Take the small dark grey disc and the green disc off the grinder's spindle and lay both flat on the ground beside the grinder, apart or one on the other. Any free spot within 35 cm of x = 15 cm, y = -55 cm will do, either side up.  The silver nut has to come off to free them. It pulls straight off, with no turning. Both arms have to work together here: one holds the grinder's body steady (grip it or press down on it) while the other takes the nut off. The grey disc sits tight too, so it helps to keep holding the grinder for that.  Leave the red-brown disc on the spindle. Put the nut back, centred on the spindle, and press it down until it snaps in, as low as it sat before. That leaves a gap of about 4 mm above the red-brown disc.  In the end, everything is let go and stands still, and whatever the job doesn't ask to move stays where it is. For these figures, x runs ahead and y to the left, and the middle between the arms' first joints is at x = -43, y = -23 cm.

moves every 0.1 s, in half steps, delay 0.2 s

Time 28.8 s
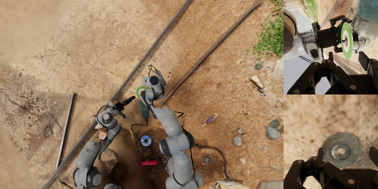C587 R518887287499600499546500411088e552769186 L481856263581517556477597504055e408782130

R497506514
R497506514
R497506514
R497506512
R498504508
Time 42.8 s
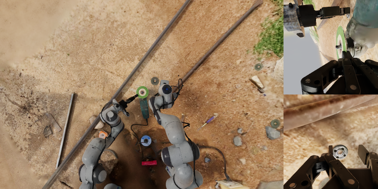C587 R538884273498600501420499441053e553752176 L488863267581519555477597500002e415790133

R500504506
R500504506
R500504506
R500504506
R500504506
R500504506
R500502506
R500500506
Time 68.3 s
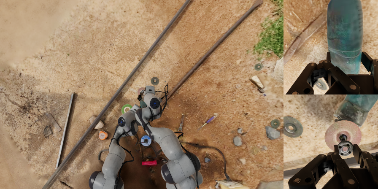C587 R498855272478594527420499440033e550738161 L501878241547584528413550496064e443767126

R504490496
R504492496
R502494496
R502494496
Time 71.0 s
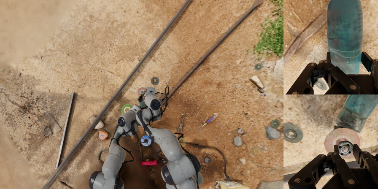C587 R499857269479594527420499441033e550737160 L501878241547584528413550497064e443767126

R491528516
R491530516
R489526517
R489524517
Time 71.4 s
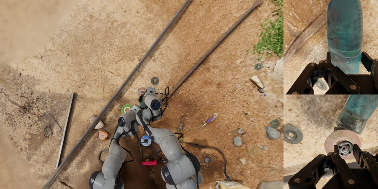C587 R500858269479594527419499441033e550737160 L501878241547584528413550497064e443767126

R489520517
R489518517
R489516517
R489516517
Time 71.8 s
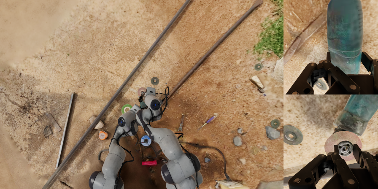C587 R500859269479594527419499441033e550738161 L501878241547584528413550497064e443767126

R489516515
R491512514
R493504512
R494502510
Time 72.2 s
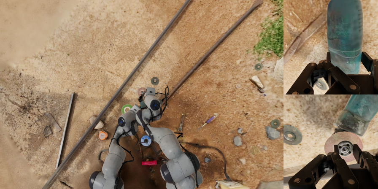C587 R499861269479594527420500440033e550739161 L501878241547584528413550496064e443767126

R494502510
R494502508
R494502508
R494502508
R494502508
R494502508
R494502508
R496502508
R496502506 L500504498
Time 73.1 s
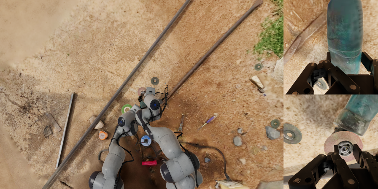C587 R499861270479594528420500440033e549739162 L501878241547583528414550496064e443767126

R498504506 L500504498
R500504502 L500504498
R500504502 L500504498
R500504500 L500504498
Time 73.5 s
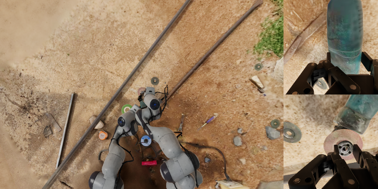C587 R498860271478594528420500440033e549739162 L501878241547583528414550496064e443767126

R500504500 L500504498
R502504500 L500504498
R502504500 L500504498
R502504500 L500504498
R500504500 L500504498
R502504500 L500504498
R502504500 L500504498
R504504504 L500504498
R506506508 L500504498
R507504512 L500504498
R505504516 L500504498
R503504520 L500504498
R501504522 L500504498
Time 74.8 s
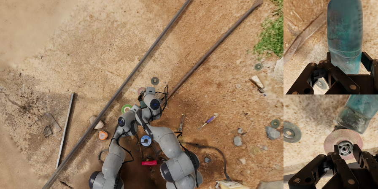C587 R498860271478594528420499440033e549740163 L501878241547583528414550496064e443767126

R501506518 L500504498
R503504514
R503502514
R503502514
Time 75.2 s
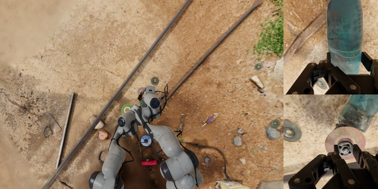C587 R498861272478594528420499440033e549740163 L501878241547583529414550497064e443767126

R503502514
R503502514
R503502514
R503502514
R503502514
R503502514
R503502514
R503502514
R503502514
R503502514
R503502514
R503504512490498496490
R500506508480496491490
R498508506471496485490
R498510504469496481490
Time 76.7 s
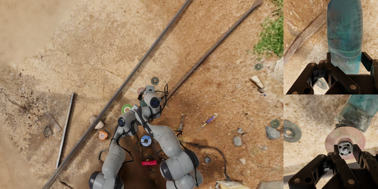C587 R498861272478594525420498440033e549741164 L501878241547583529413550497064e443767126

R500516506475498483490
R498522506481500485490
R498528506489502487490
R498534506495504488490
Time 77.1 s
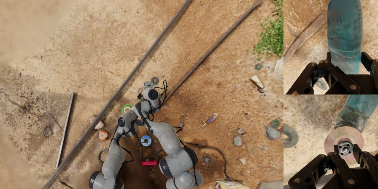C587 R498861272481598510423492437033e549744167 L501878241547583529414550497063e443767126

R500534506500504490490
R500532506500506490490
R500528506502504490490
R500528506502504490490
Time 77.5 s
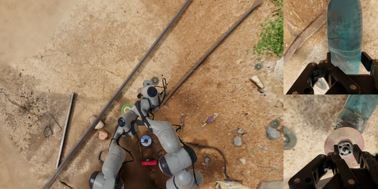C587 R497862272482598506423490437033e548745169 L501878241547583529414550496063e443767126

R500528506502504490490
R500526506502506490490
R500526506502506490490
R500526506502506492490
R500526506502504492490
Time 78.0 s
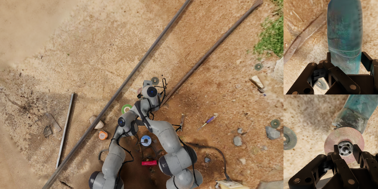C587 R497862272483598506423491437033e548745169 L501878241547583529414550496063e443767126

R500526506502504492490
R500526506502504492490
R500526506502504492490
R500526506502504492490
R500526506502504492490
R500514502502504492490 L500498500
R502500498502504492490 L500496500
R502500498502504492529 L500496500500502500526
R502500498502504492529 L500494500500502500526
R502496498502504492529 L498488498500502500526
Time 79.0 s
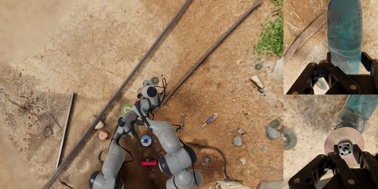C587 R497862272483598506423491437033e548745169 L501878241547583528414550496063e443767126

R504492498502504492521 L494482498500500498522
R514466499502504492509 L476464497500496498508
R524444501502504492500 L458448492
R534422494500506492500 L441428483
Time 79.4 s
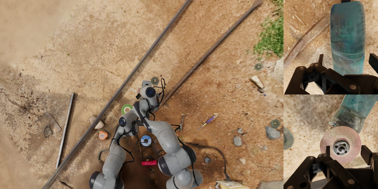C587 R495862271483598506423491437062e547746168 L503877239547584527413550498089e443766125

R541404482500506492500 L425414472498494498500
R549390470498504492500 L420410464498494498500
R554386459498504492500 L420410458498494498500
R556400455498504492500 L432424459498494498500
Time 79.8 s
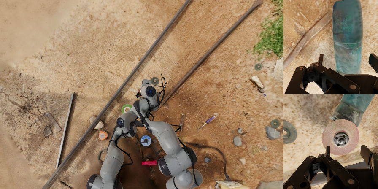C587 R495855273483598508423491437062e548744167 L499869239547584527413550499089e441761122

R554418455498504492500 L446440463498494496500
R550450457498504490500 L463464472500494496500
R544472462498504490500 L473482481500494496500
R540486466498506492500 L479494489500494496500
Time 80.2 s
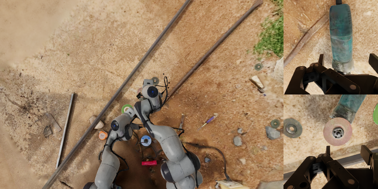C587 R498842271483598508423491437062e550739162 L492858235546584527413548499089e438751116

R538490468498506492500 L482498495500494494500
R537490470498506492500 L482496499502494494500
R537486474498506492500 L482494501502494494500
R535484474500504492500 L482494501502492494500
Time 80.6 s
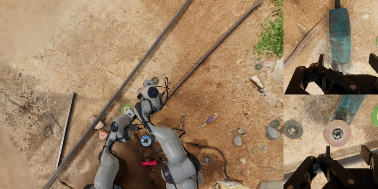C587 R498841270483598507423492437062e551737160 L491857233546585526412548499089e437750115

R535484474500504492500 L482494503502492494500
R535484474500504492500 L482492503502492494500
R535484474500504492500 L482492503502492494500
R535484474498504492500 L482492503502492494500
R531484474498504494500 L480492503502492494500
R527486477498504496500 L480492503502492494500
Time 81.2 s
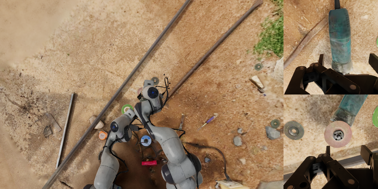C587 R499841270484599507423493437062e551737160 L491857233546585526412548499089e437750115

R525490479498504496500 L482492503502492494500
R525490479498504496500 L488492501502494494500
R525490479498504496500 L490492500502494494500
R523490479498504496500 L492494500502494496500
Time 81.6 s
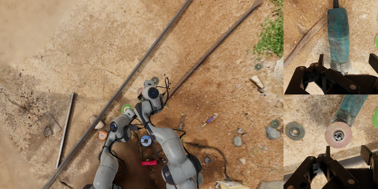C587 R500840270485599507423493437062e551737160 L490857233546585526413548498089e437749115

R523490479498504496500 L492494500502494496500
R523488479498504496500 L494494500
R523488479498504496500 L494494500
R523488479 L494494502
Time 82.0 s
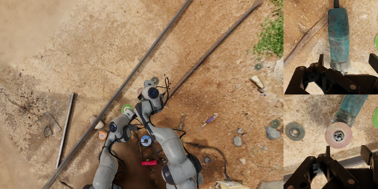C587 R500840270485599507423493437062e551737159 L489857233547584526413549498089e436749115

R523488479 L492494502
R523488479 L492496500
R521490481 L494498500
R515492485 L496498500
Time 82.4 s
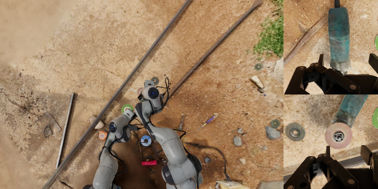C587 R501840269485599507422493438062e551736159 L489856233547584527413550497089e436749114

R508496492 L496498500
R504500496 L496496502
L496496502
L496496502
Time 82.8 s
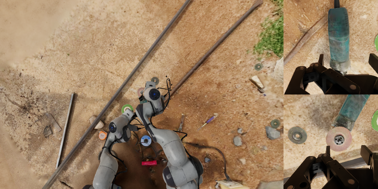C587 R503839267486599507421493439062e552735157 L489857233547584527413550497089e436749114

L496496502
L496496502
L496498500
hold
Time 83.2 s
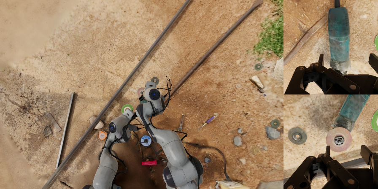C587 R503839267486599507421493439062e553735157 L489856233547584528414550496089e436749114

hold
hold
hold
hold
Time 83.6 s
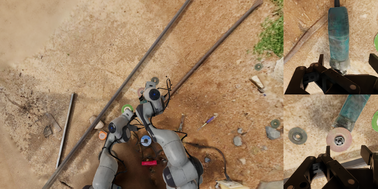C587 R503839267487599507421493439062e553735157 L489856233548583528414551496089e436749114

hold
hold
hold
hold
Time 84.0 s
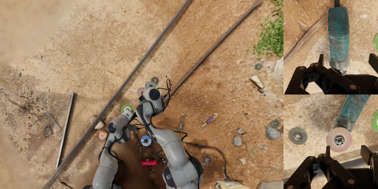C587 R503839267487599507421493439062e553735157 L489856233548583528414551496089e436749114

hold
hold
hold
hold
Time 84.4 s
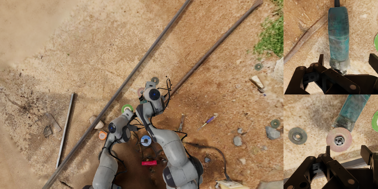C587 R503839267487599507421493439062e553735157 L489856233548583528414551496089e436749114

hold
hold
hold
hold
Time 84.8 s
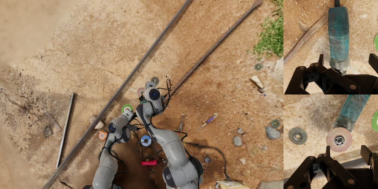C587 R503839267487599507421493439062e553735157 L489856233548583528414551496089e436749114

done
